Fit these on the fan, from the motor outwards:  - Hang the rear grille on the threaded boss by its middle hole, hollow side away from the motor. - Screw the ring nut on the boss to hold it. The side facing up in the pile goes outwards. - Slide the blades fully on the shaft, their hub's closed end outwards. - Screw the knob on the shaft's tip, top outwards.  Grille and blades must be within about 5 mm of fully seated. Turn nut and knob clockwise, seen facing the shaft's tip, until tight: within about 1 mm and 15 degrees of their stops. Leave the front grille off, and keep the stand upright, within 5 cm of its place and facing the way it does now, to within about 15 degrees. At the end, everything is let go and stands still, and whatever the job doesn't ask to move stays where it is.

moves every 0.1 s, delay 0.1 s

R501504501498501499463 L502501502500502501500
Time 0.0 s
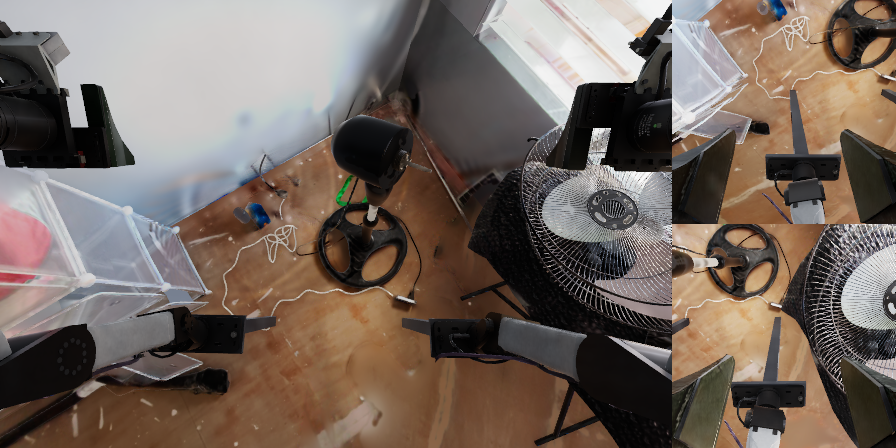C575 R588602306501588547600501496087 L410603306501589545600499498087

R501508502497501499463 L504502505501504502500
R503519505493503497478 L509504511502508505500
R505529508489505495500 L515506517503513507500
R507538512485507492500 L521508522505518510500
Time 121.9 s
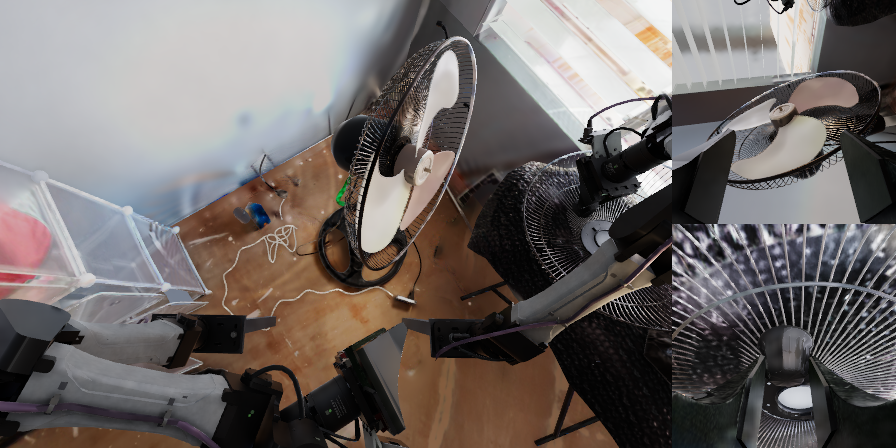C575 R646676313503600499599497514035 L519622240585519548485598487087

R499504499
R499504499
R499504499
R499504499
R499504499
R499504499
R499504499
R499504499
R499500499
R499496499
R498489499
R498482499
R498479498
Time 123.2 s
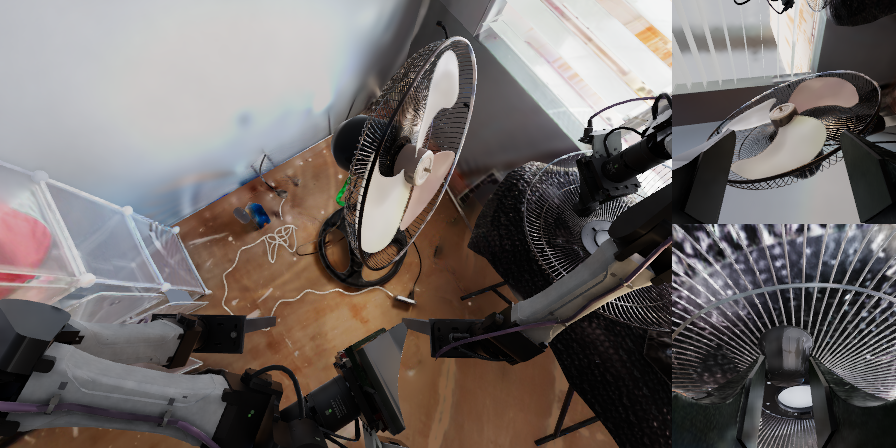C575 R646676313503600498599498514035 L519622240585519548485598487087

R497477498
R497479498
R498481497
R498482498
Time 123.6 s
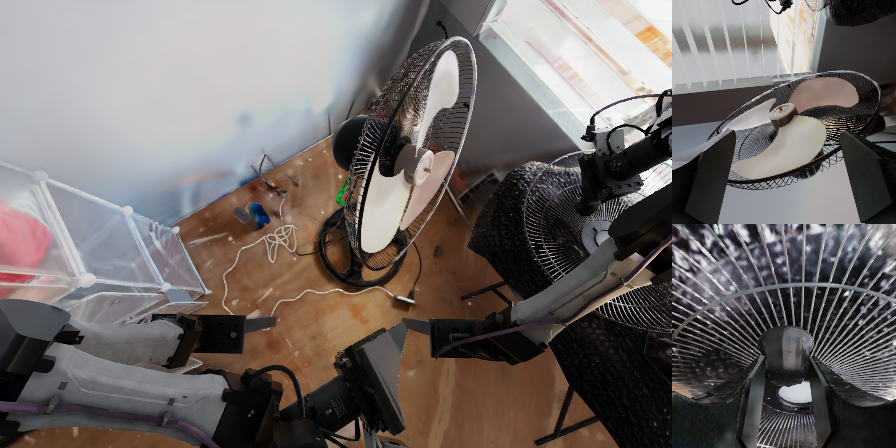C575 R646674313502600498599499514035 L519622240585519548485598487087

R498483498
R499483498
R499484498
R499485499
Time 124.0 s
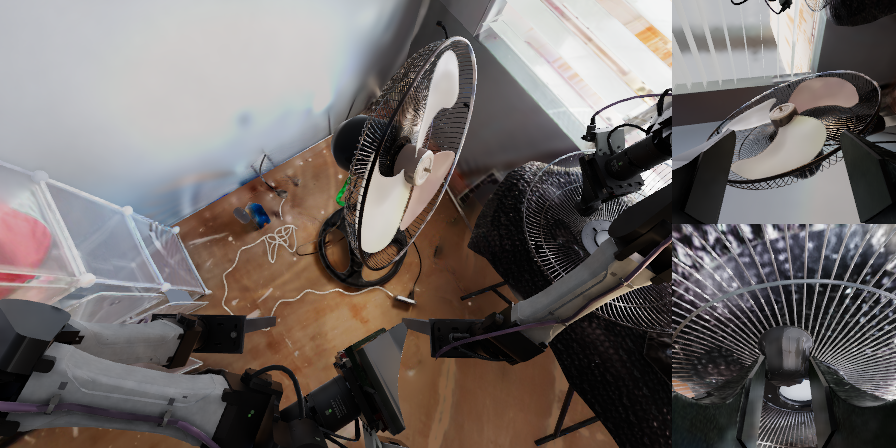C575 R646673313501600497599499514035 L519622240585519548485598487087

R500487499
R500488500
R501488501502500497490
R502489502502500497490
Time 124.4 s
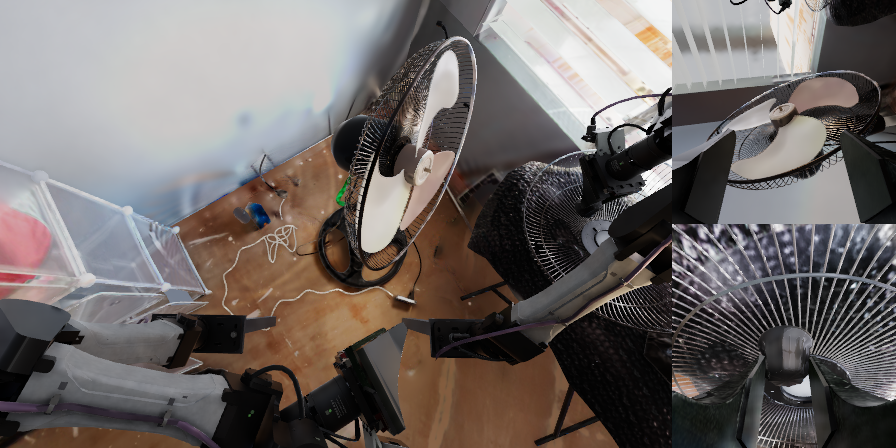C575 R645672312500600496599500514035 L519622240585519548485598487087

R502490502502500497490
R501495501
hold
hold
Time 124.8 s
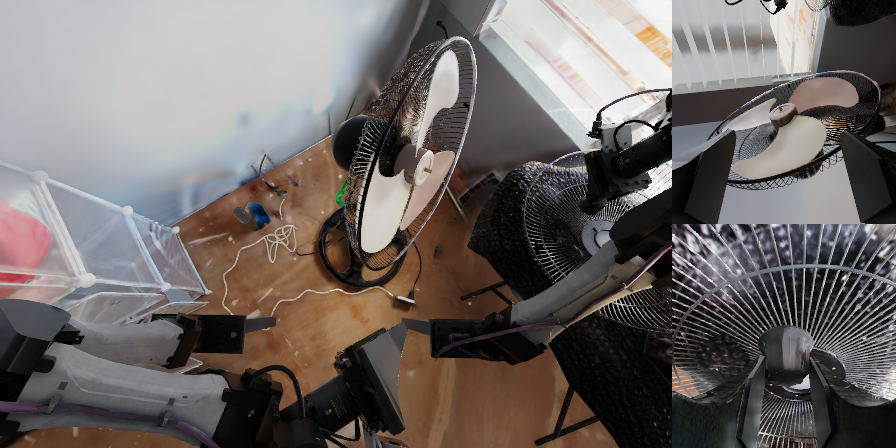C575 R646669313502600499599498514035 L519622240585519548485598487087

R500503500
R500503500
R500503500
R500503500
R500503500
R500503500
R500502500
R501502500
R500498499
R500494500
R496484501502498500490
R493473501504495501490
R485461502508491501490
R477451502512486501490
R467451502514482503490
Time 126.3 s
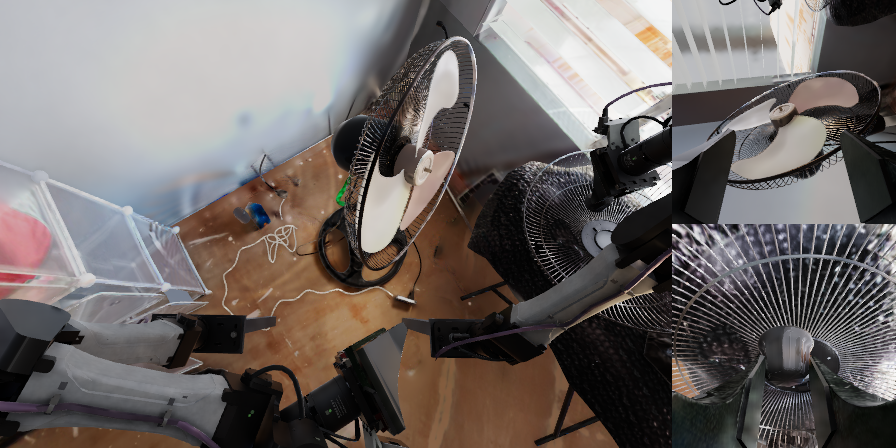C575 R645661313505600505598494518035 L519622240585519548485598487087

R460457503516478504490
R457467504516476505490
R456473505516475506490
R458475509518475505490
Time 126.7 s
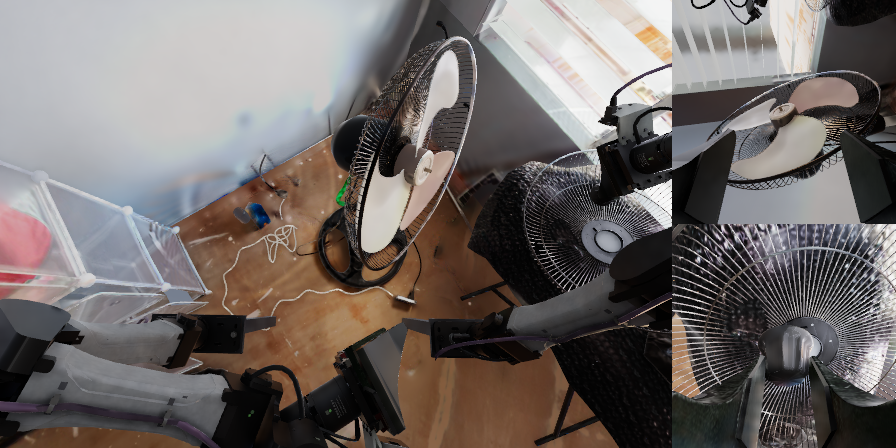C575 R632647310501598519593492535035 L519622240585519548485598487087

R458476511520475504490
R457477512521475503490
R458477514522475502490
R458479515523475502490
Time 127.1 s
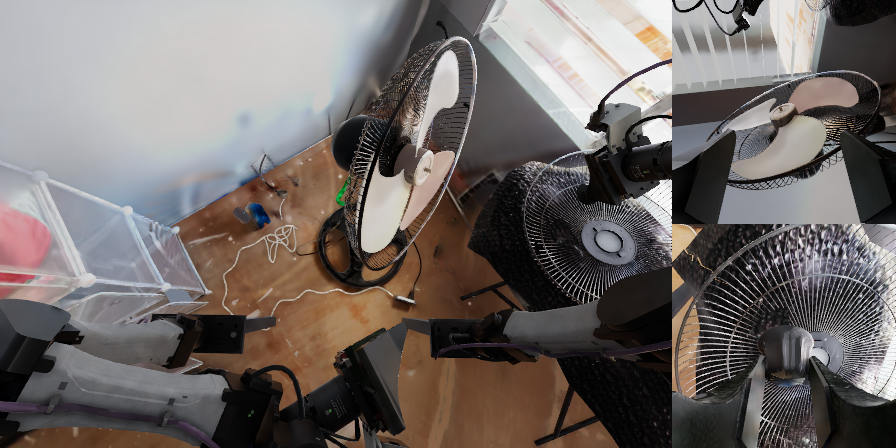C575 R619640308493594533584488553035 L519622240585519548485598487087

R457481515523475503490
R457483515523475503490
R456483515524475503490
R455483515524475502490
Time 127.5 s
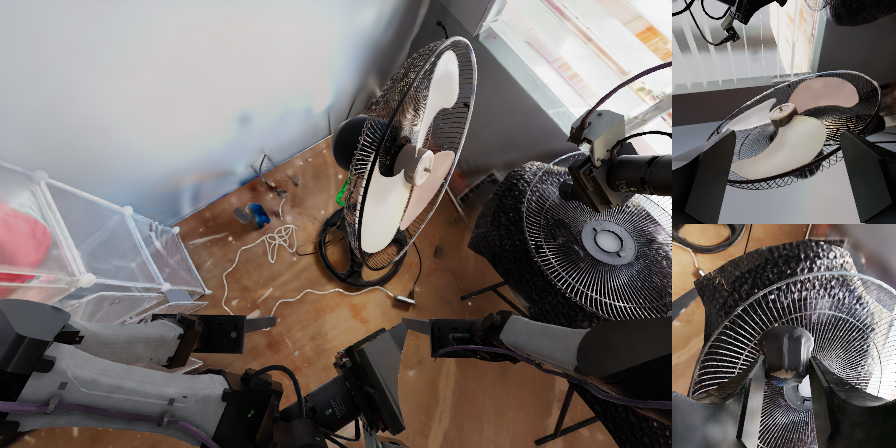C575 R606635307483587546572479566035 L519622240585519548485598487087

R454483515525475502490
R455482515525475502490
R455483514525475503490
R455482513525475503490
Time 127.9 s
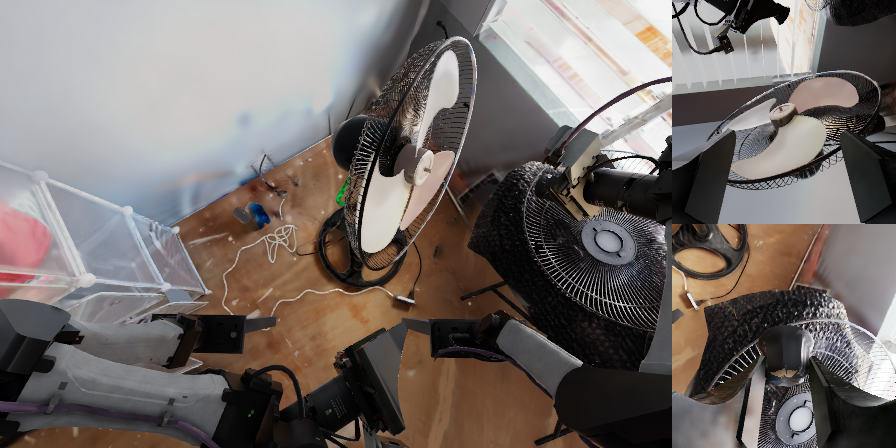C575 R592633305472578556558467575035 L519622240585519548485598487087

R454482513525475503490
R453481512525475503490
R453480510526475503490
R454480509526475503490
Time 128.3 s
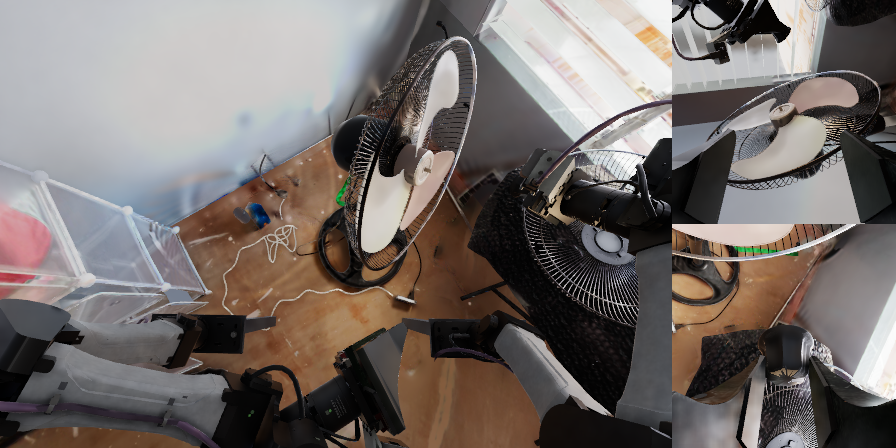C575 R579631304458567561542454578035 L519622240585519548485598487087

R454478508526475503490
R454477507525474503490
R455476505525474503490
R467479506520481503490
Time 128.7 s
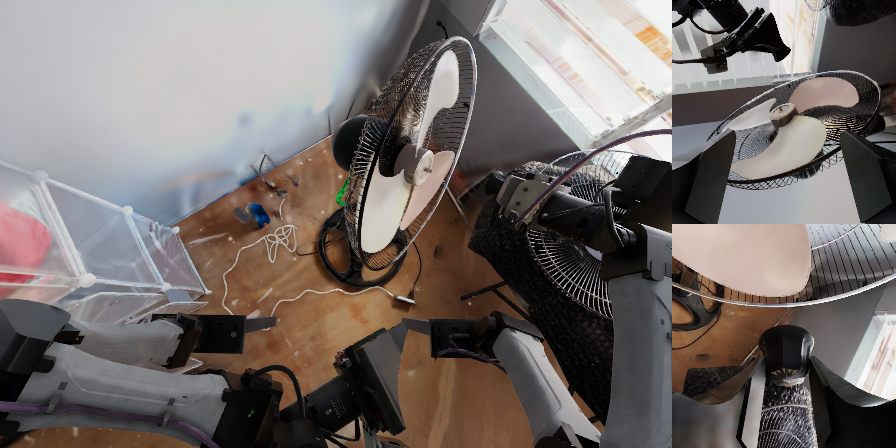C575 R566628302444555562526441576035 L519622240585519548485598487087

R470479504519482503490
R471478504518483503490
R470479502518483503490
R477481503515486503490
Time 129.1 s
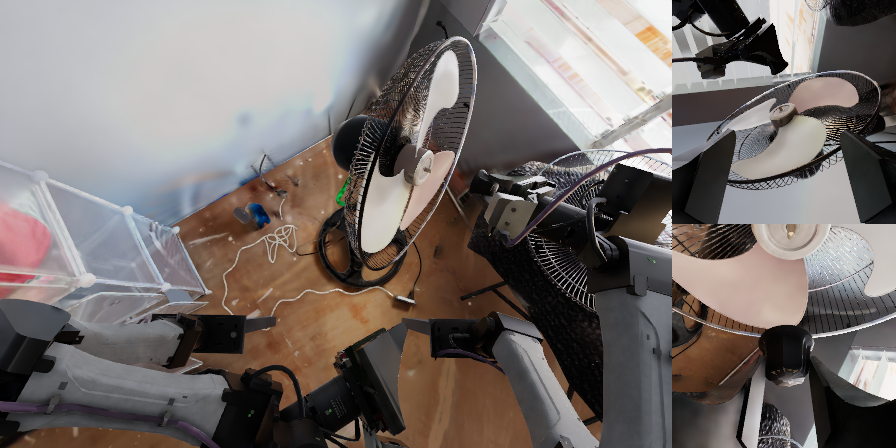C575 R559626301435547560517433572035 L519622240585519548485598487087

R480482503514487502490
R481483503513488502490
R481484502512488502490
R482485501512489503490
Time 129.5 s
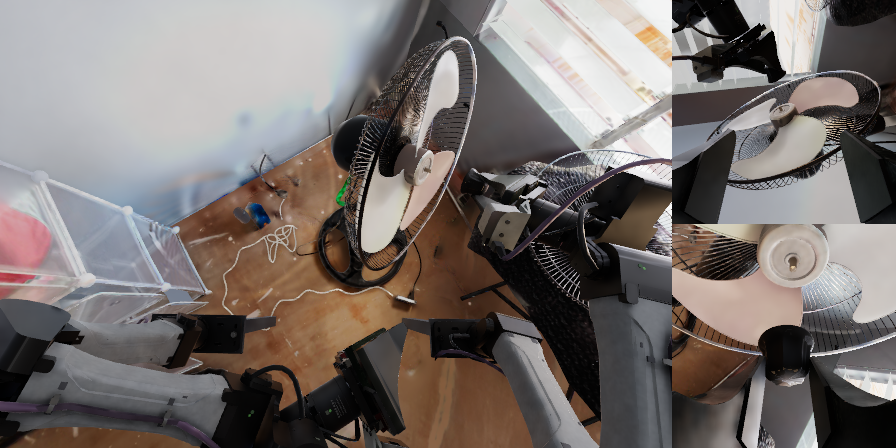C575 R555624300431543558512428568035 L519622240585519548485598487087

R484484502511490503490
R486486502510491503490
R486485502510491502490
R485486501510490502490
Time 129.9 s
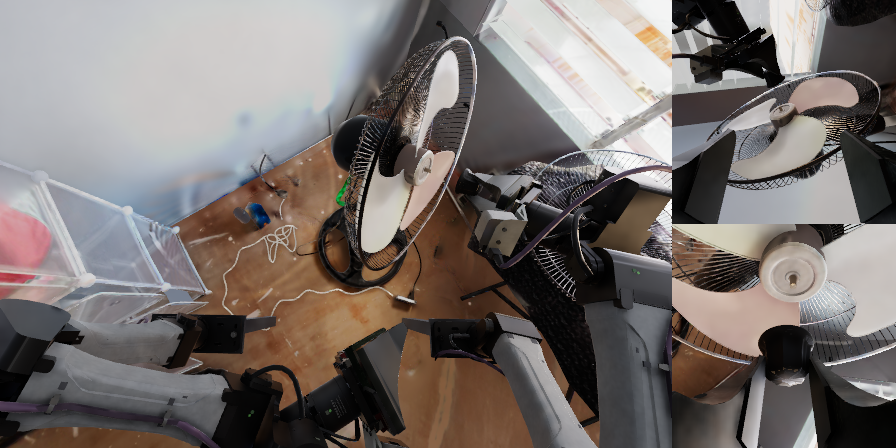C575 R553623299428540557510425566035 L519622240585519548485598487087

R486487501509491502490
R489488502508492502490
R491488502508494502490
R492489503507494502490
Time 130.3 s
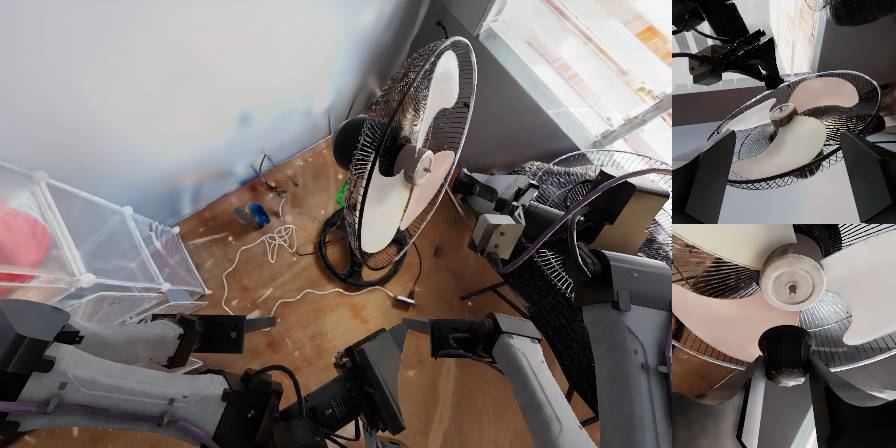C575 R551622299427539555508424564035 L519622240585519548485598487087

R492489503507494502490
R492489503506494502490
R494491503505495502490
R496494502504497502490
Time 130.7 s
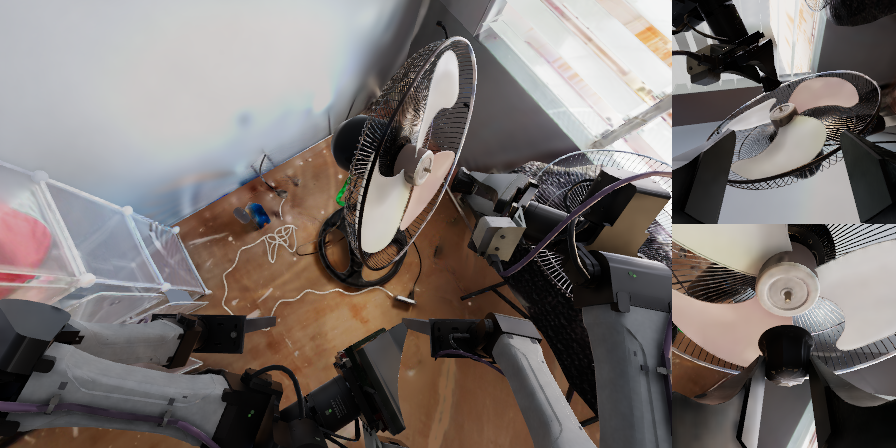C575 R550620299424536554506421561035 L519622240585519548485598487087

R498496502502498501490
R499498501
hold
hold
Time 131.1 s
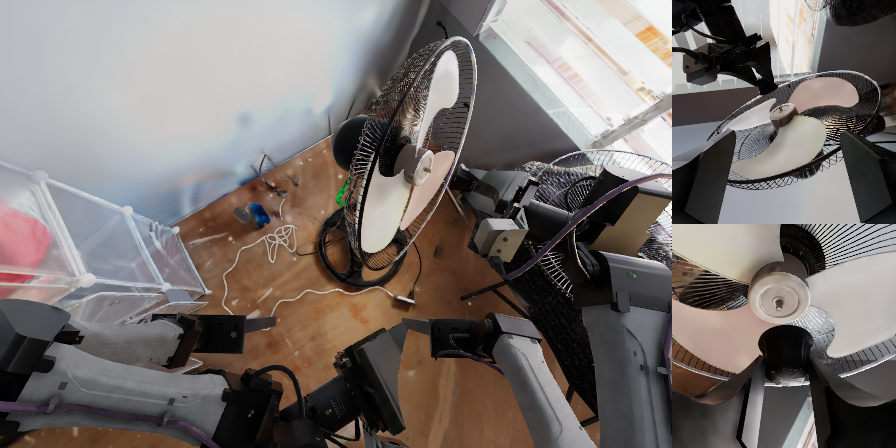C575 R549619299423534554506419559035 L519622240585519548485598487087

hold
R500501501501500499490
R499502501502499498490
R496504502506498495490
R495507504509496492490
R493511506512496490490
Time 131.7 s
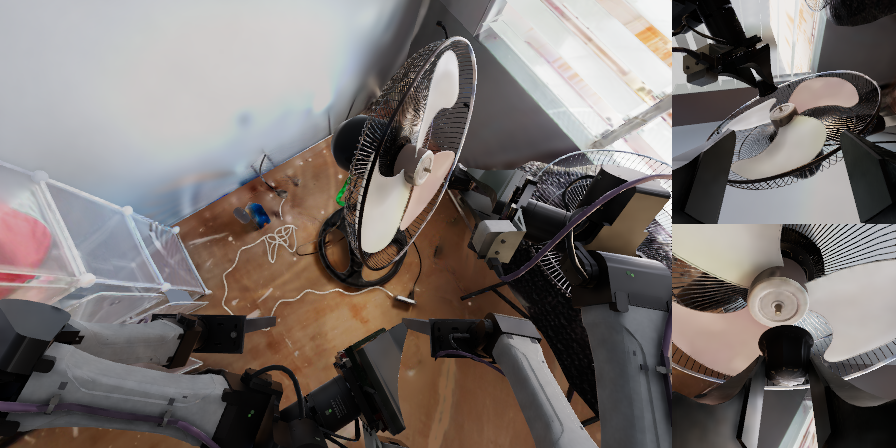C575 R547619299421533552502417556035 L519622240585519548485598487087

R494513510514496488490
R493512512514497488490
R494510514515498488490
R490508511512497491490
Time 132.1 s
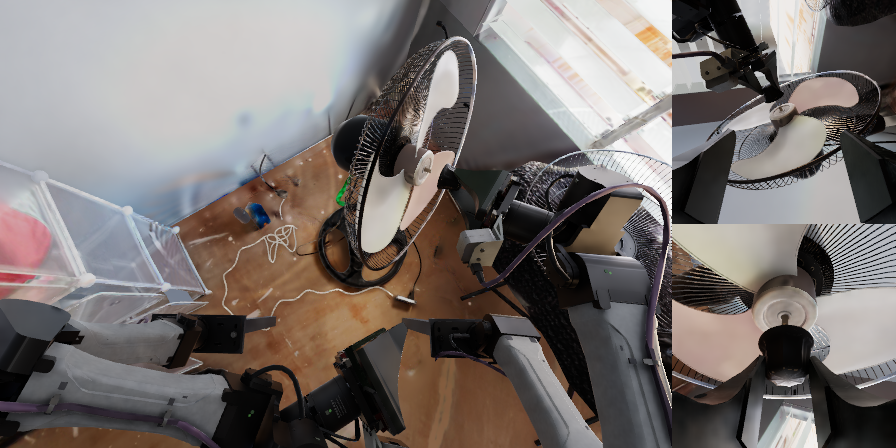C575 R544624301422535552490411545035 L519622240585519548485598487087

R490505510510498493490
R494504507506500496490
R496503506505501497490
R497503505503501498490
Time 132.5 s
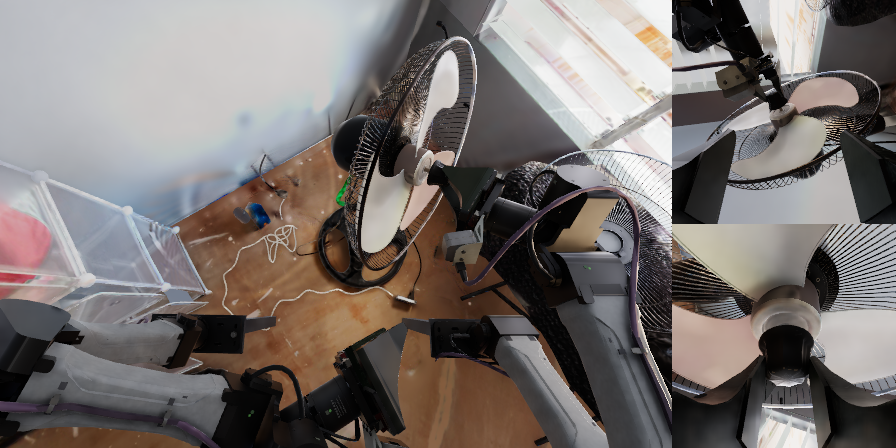C575 R541625302422536552484409539035 L519622240585519548485598487087

R497503505503501499490
R497503506
R498502505496504504490
R498501505489507508490
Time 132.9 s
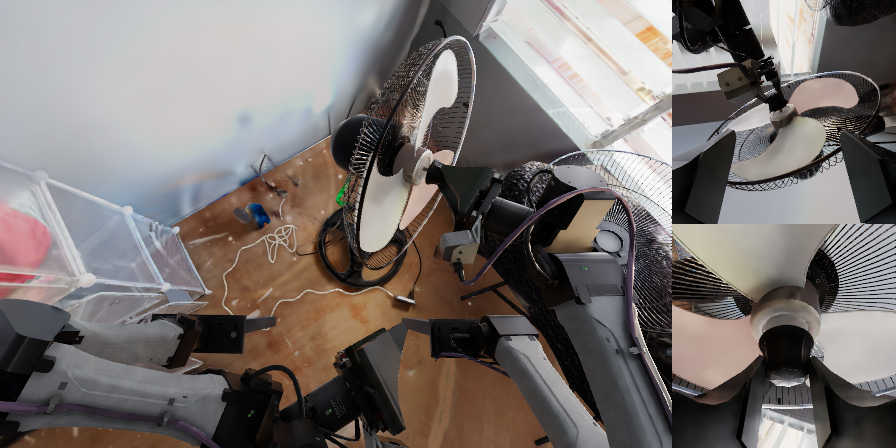C575 R540625303422535552484409539035 L519622240585519548485598487087

R498500505484509511490
R499500505481510513490
R499499505478511514490
R499499505476511516490
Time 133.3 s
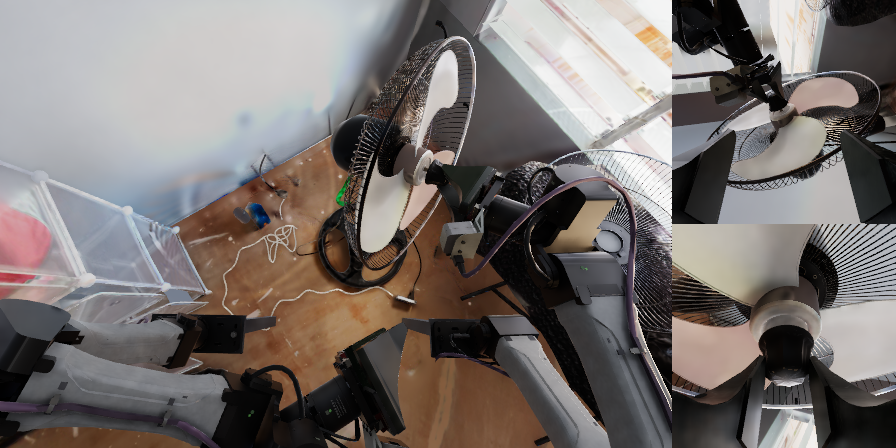C575 R540624303423535553498415552035 L519622240585519548485598487087

R499500505475512516490
R499500505475512516490
R499500505474512516490
R499501504474512516490
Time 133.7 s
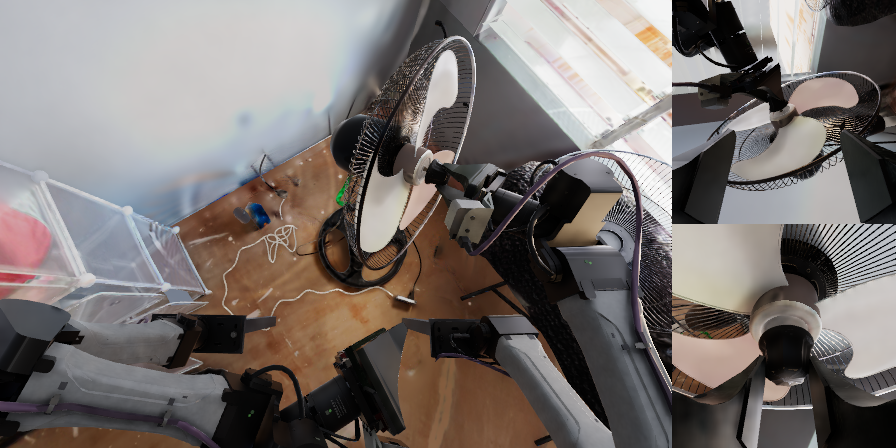C575 R540623304422534553516429569035 L519622240585519548485598487087

R500501504474512516490
R500501504473512517490
R500502504473512517490
R500502504473512517490
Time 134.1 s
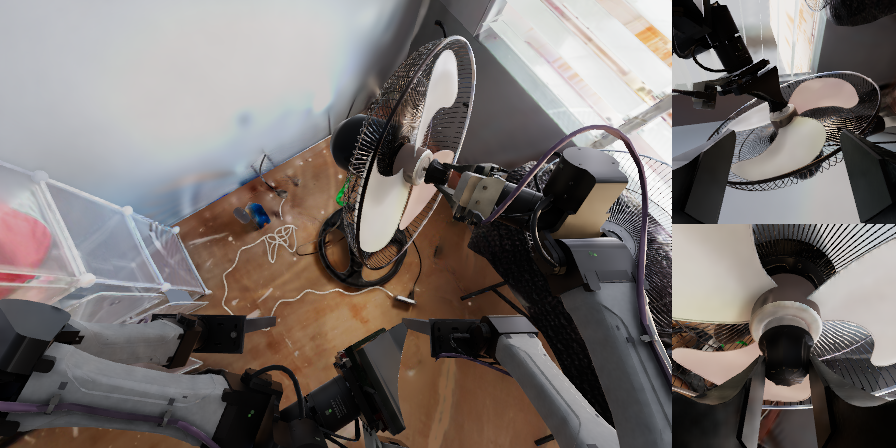C575 R540622306423534553530446579035 L519622240585519548485598487087

R500502503473512517490
R500503503473511517490
R500503503473511517490
R500503503473511518490
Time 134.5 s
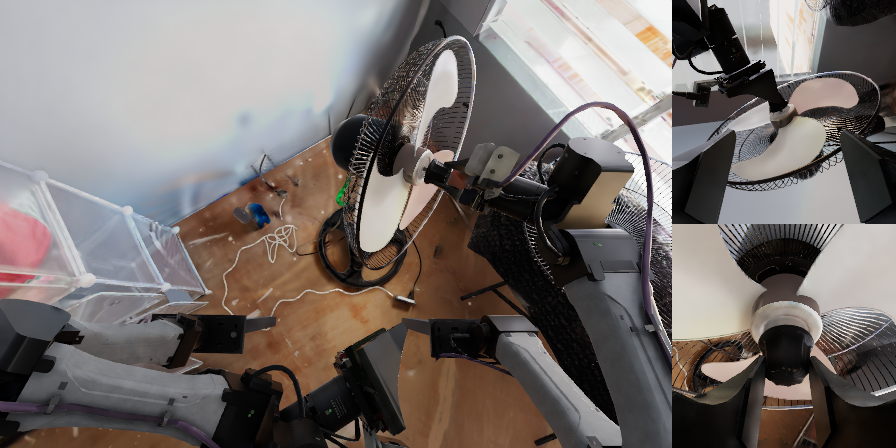C575 R541622307423534553547474584035 L519622240585519548485598487087

R500503502472512518490
R500504502472512517490
R499504502479508513490
R498503501486505508490
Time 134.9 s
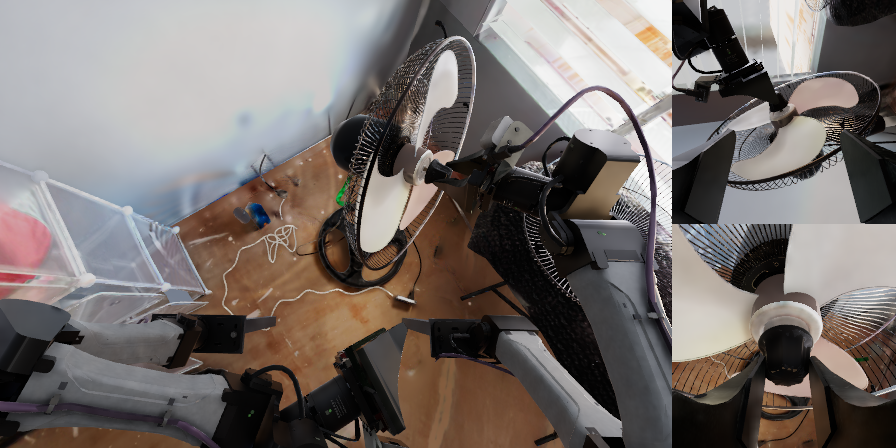C575 R542622309423534554558501582035 L519622240585519548485598487087

R498503500492502505490
R498503501494501503490
R498504501495501502490
R498504501496500502490
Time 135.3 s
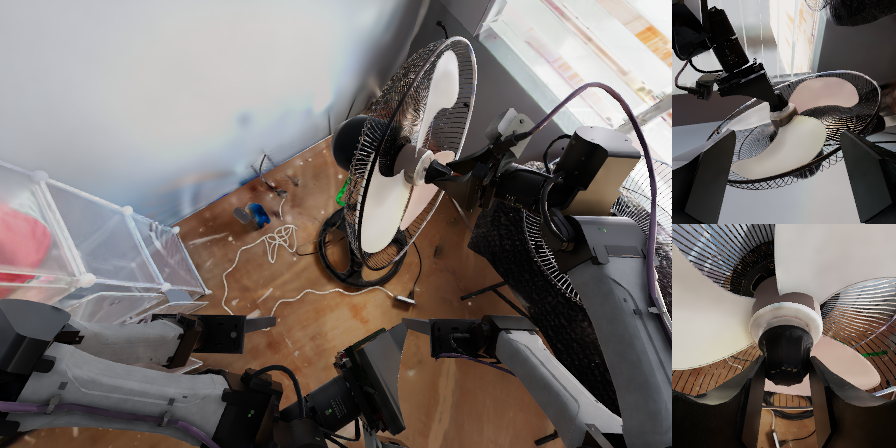C575 R542622309423535554559506580035 L519622240585519548485598487087

R498503500496500501490
R498504501496500501490
R498504501496500501490
R498504501496500501490
R498503500497500501490
R498503500497500501490
R498504501496500501490
R498505501496500501490
R498505501490503506490
R498504501484506510490
R498504501478508514490
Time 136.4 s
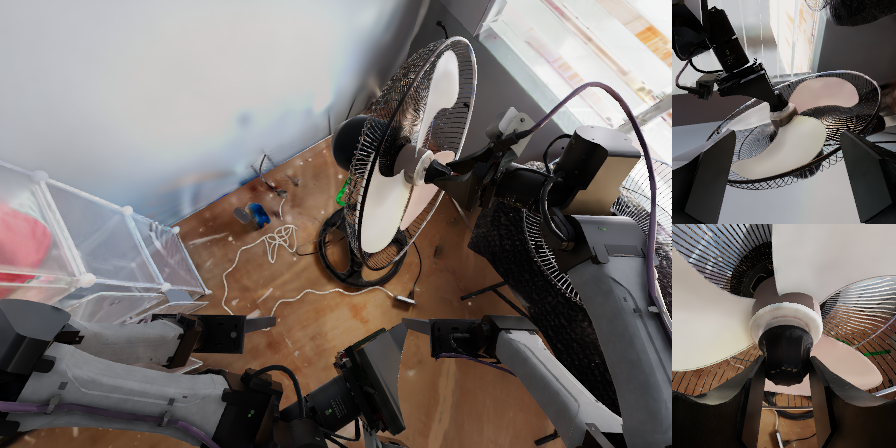C575 R542622309423534554561511579035 L519622240585519548485598487087

R499504501475509516490
R499504501474510516490
R499505500473510517490
R500505500473511517490
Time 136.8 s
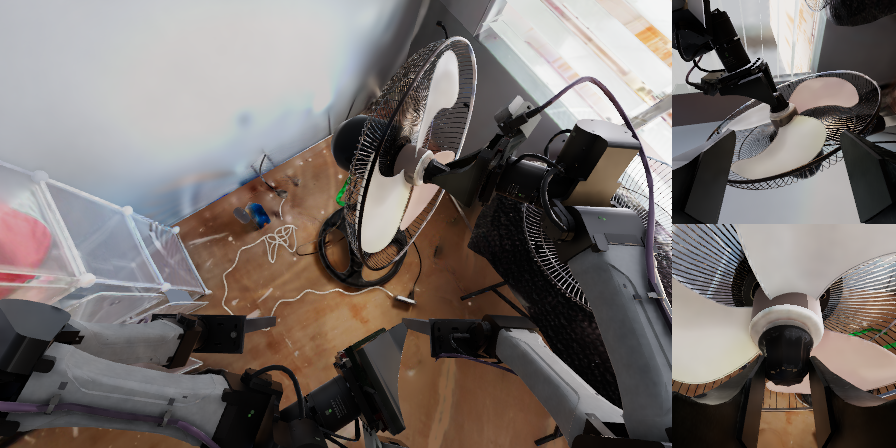C575 R543622311423534553563535569035 L519622240585519548485598487087

R500505499472511517490
R500504498472511517490
R500505498471511518490
R500505498471511518490
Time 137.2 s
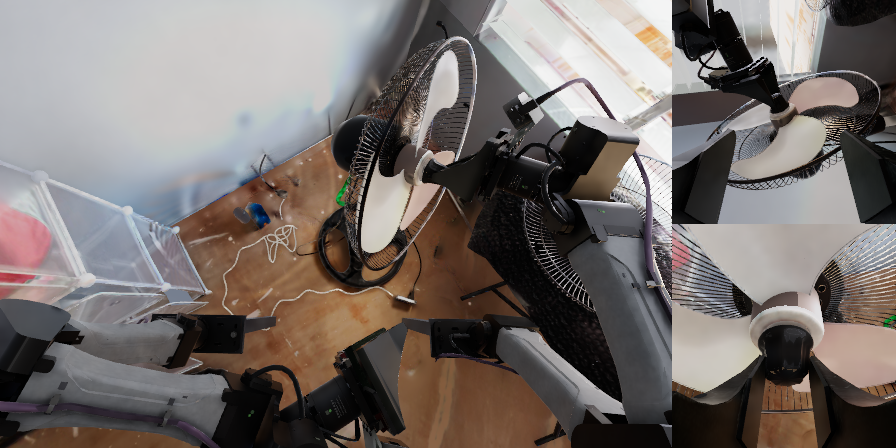C575 R544623312423534554562558553035 L519622240585519548485598487087

R500505498471511518490
R500505498471511518490
R499505497471511518490
R499504497471511518490
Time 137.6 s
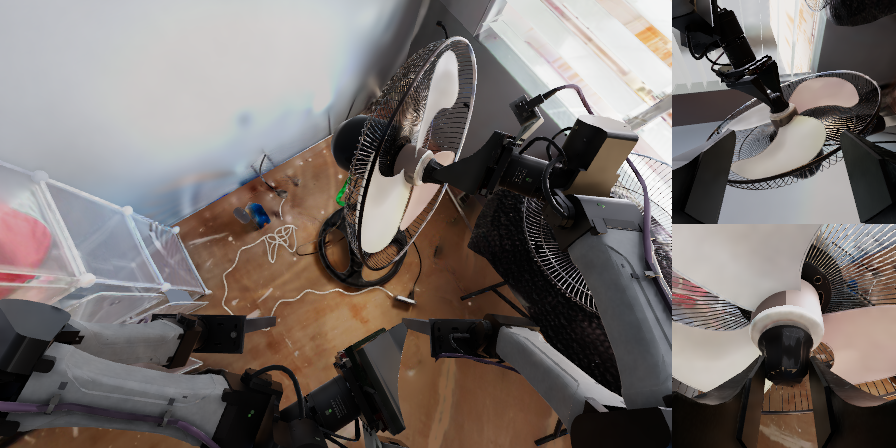C575 R544624312423534554556576531035 L519622240585519548485598487087

R499505497471511519490
R499504497471511519490
R498504496472510519490
R498504496472510519490
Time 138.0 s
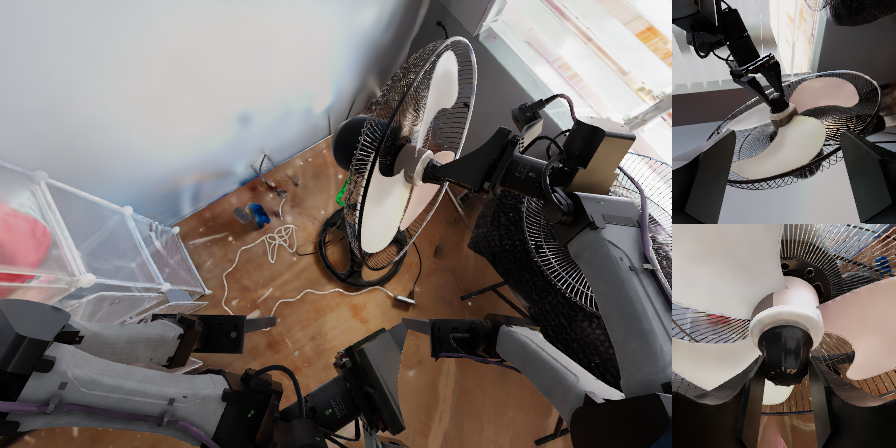C575 R545626313424535554546589507035 L519622240585519548485598487087

R498504496472510519490
R498504496472510520490
R497503496472510520490
R497503496472510521490
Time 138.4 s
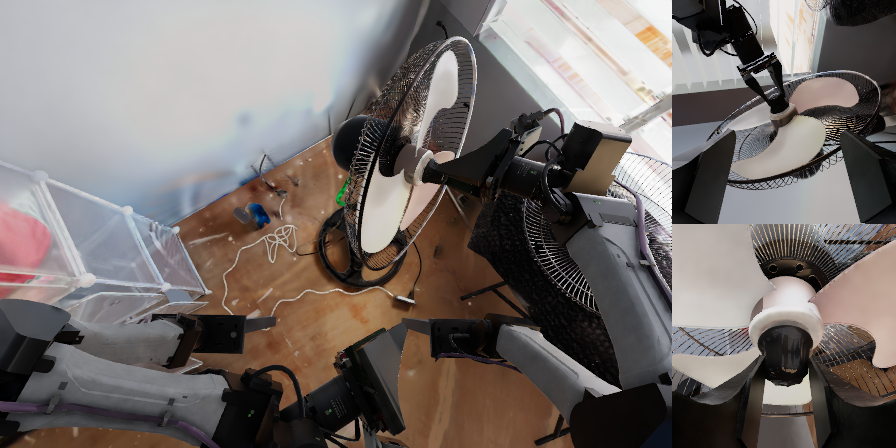C575 R546627313424536554532593483035 L519622240585519548485598487087

R497503496471510521490
R497503496470511521490
R497503496470511521490
R496502496470511521490
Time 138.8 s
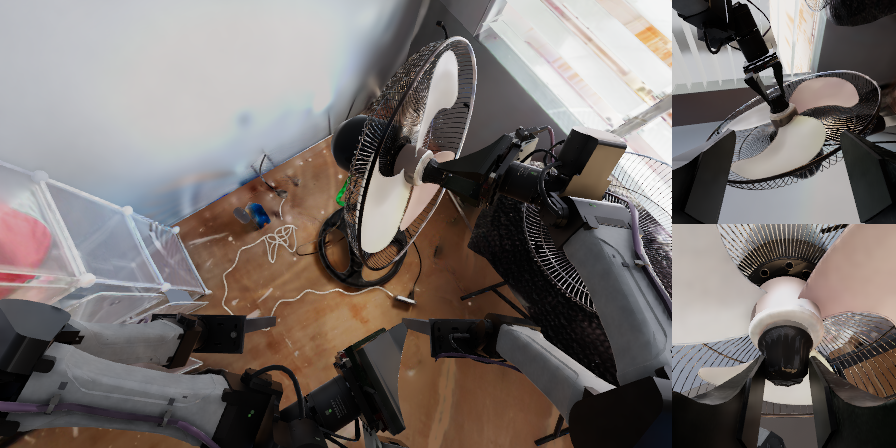C575 R546628312424535555518592466035 L519622240585519548485598487087

R496502495466512523490
R497502495464513524490
R497502494463513524490
R497502494461514526490
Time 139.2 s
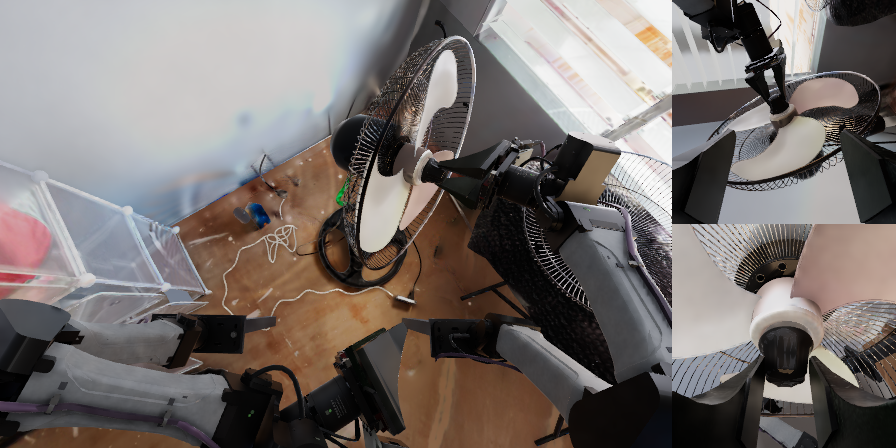C575 R546629312424534555501586448036 L519622240585519548485598487087

R497502494461514526490
R497501494461514526490
R496500494462513526490
R497500495469510521490
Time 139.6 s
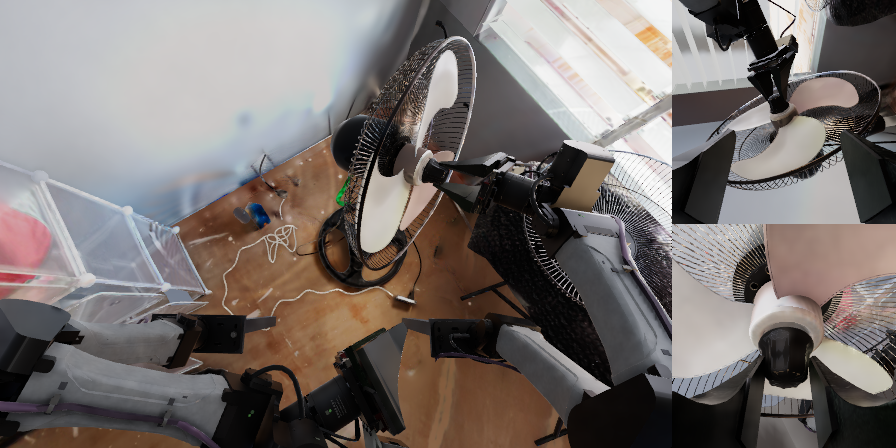C575 R546631311424535555481568430035 L519622240585519548485598487087

R497499496477507516490
R497499496484505511490
R497499496486504510490
R497499496487504508490
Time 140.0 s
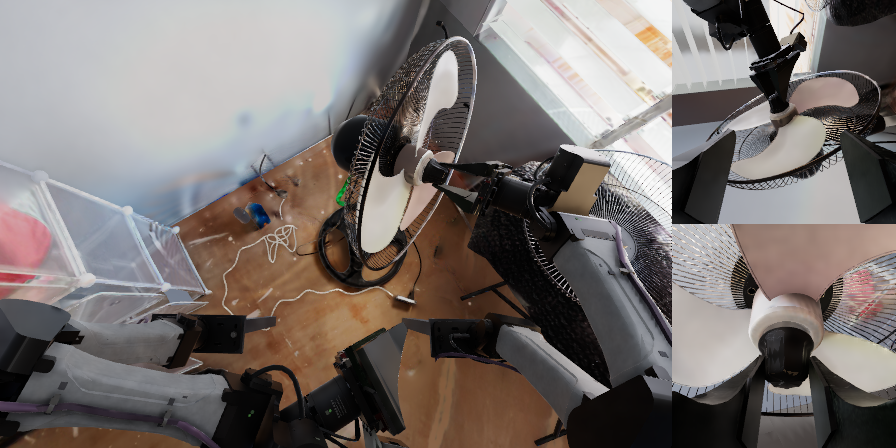C575 R546631310423534554474561425035 L519622240585519548485598487087

R497499496487503508490
R498499497488503508490
R498499497489503507490
R498499497489502507490
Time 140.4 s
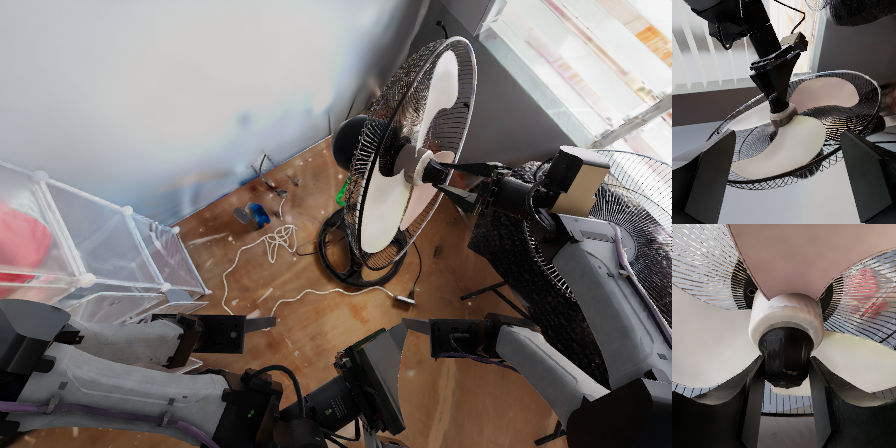C575 R546631310424535555471558424035 L519622240585519548485598487087

R498499497491502506490
R498498498493501505490
R498498498495500504490
R498498498497499503490
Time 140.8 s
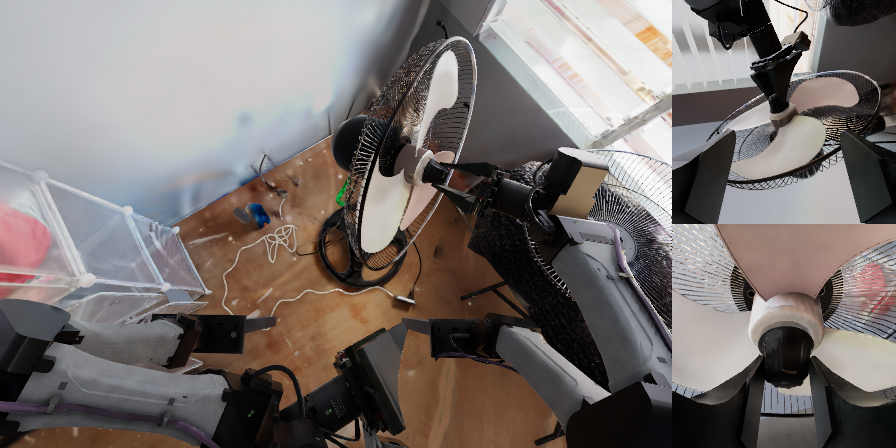C575 R545632310424535554467551421036 L519622240585519548485598487087

R499498498
R499498499
R499498499503498499490
R499498499503498499490
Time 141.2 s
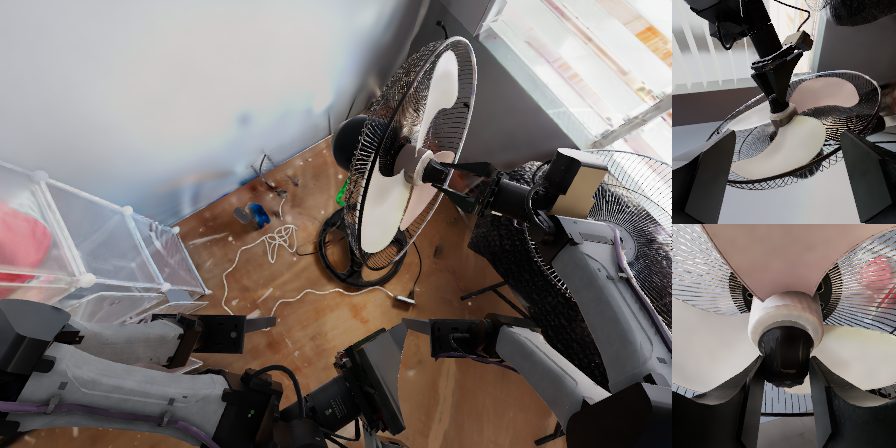C575 R545632310423535554465548419035 L519622240585519548485598487087

R499498499503498499490
R499498499503498499490
R499498499503498499490
R499499499503498499490
R499498499503498499490
R499498499503498499490
R499499499500500501490
R499499499496501504490
R499499499492503506490
R499499498489504508490
R499499498489504508490
R499499498490504508490
R499499498491504507490
R499499499492504506490
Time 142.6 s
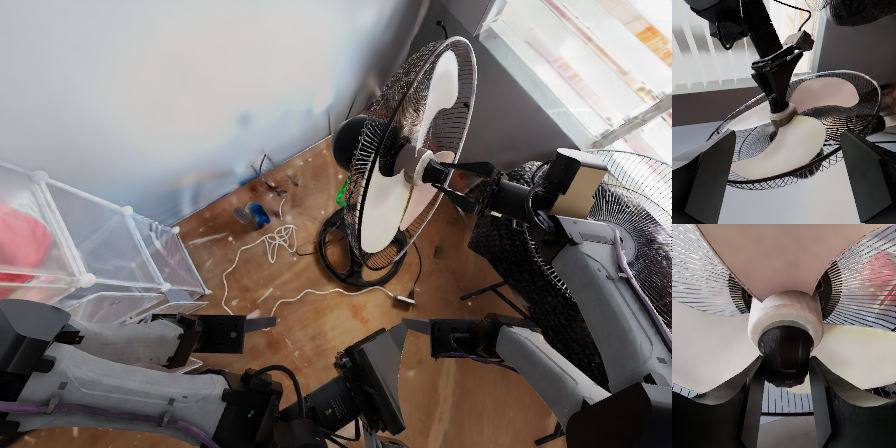C575 R545632309423535553464545418035 L519622240585519548485598487087

R499499499493503506490
R499499499493503505490
R499500499494503505490
R500500499495502504490
